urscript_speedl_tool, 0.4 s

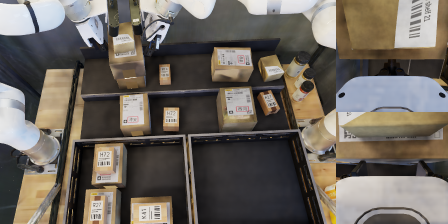R -92 727 618, -44 90 -7, -14 1 99, 80. L -238 712 597, 19 98 3, 14 0 -99, 0. Camera 988, -1 90 43, 100 2 0

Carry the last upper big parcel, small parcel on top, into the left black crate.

speedl(in_tool([-0.002, -0.048, -0.015, 0.01, -0.01, -0.02]), a=5) # right
rq_move(25) # right
speedl(in_tool([0.009, 0.047, -0.019, 0.00, -0.01, 0.03]), a=5) # left
rq_move(255) # left
